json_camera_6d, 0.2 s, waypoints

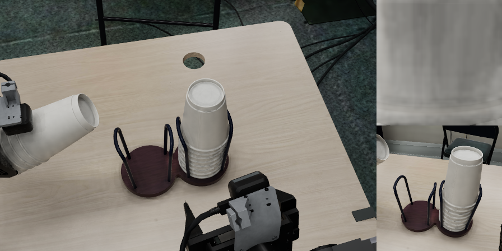R 45 96 615, -34 -59 73, 93 -30 19, 94. L -298 40 792, 40 42 82, 23 82 -53, 88. Camera 819, 0 -56 -83
{"right": {"position": [0.045, 0.096, 0.615], "rotation": [-0.111, -0.750, -0.652, 0.935, -0.301, 0.188], "gripper": 0.094}, "left": {"position": [-0.298, 0.040, 0.792], "rotation": [0.889, -0.396, -0.229, 0.226, 0.816, -0.532], "gripper": 0.088}}

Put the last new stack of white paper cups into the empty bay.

{"right": {"position": [0.045, 0.097, 0.614], "rotation": [-0.105, -0.751, -0.652, 0.935, -0.298, 0.193], "gripper": 0.094}, "left": {"position": [-0.208, 0.006, 0.742], "rotation": [0.645, -0.537, -0.544, 0.221, 0.813, -0.540], "gripper": 0.085}}
